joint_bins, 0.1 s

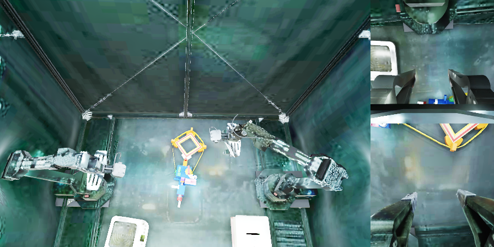R joints -36 -16 23 9 69 -38, 159 -188 219, 2 26 -97, 100 1 3, 51. L joints -2 -44 26 1 103 2, 3 336 277, 1 -8 -100, 100 -8 1, 49. Camera -226 20 1231, 44 -2 -90, 1 -100 2

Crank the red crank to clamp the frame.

128 128 128 128 128 128 254 128 128 128 128 128 128 243
